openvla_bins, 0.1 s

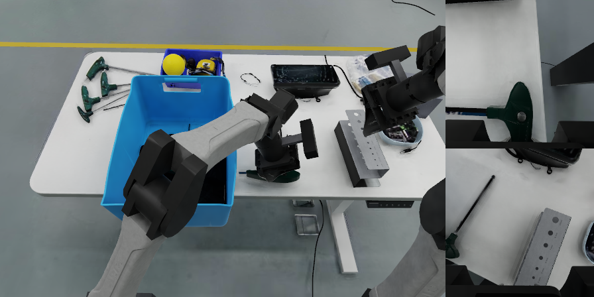R 357 -42 667, -23 22 95, 91 -29 29, 40. L 121 68 746, 44 56 70, -6 79 -60, 23. Camera 685, 2 -58 -82

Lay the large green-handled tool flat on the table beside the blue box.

128 128 128 128 128 128 140 128 129 130 129 128 128 0
